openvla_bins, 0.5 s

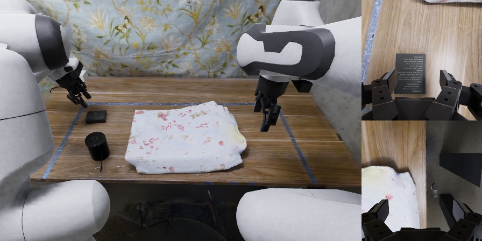R 242 -4 685, -2 75 66, -4 66 -75, 85. L -426 -90 1017, 38 64 67, 11 68 -72, 57. Camera 766, 1 -73 -68

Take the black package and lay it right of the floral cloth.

128 128 128 128 128 128 255 118 137 140 127 126 128 255
